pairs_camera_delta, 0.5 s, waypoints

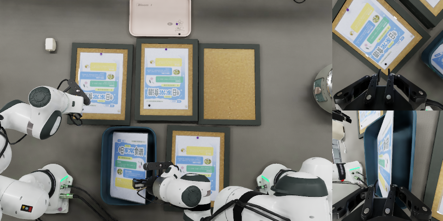R -116 304 1128, -58 7 81, 82 6 57, 40. L -406 -11 1177, -1 9 100, 64 76 -6, 26. Camera 1267, 0 -9 -100

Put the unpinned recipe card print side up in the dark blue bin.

R: position x=+22 y=+2 z=+34 rotation rx=+0.1 ry=+0.1 rz=+0.0 grip=-1 | L: position x=+0 y=+0 z=+0 rotation rx=+0.0 ry=+0.0 rz=-0.1 grip=+1
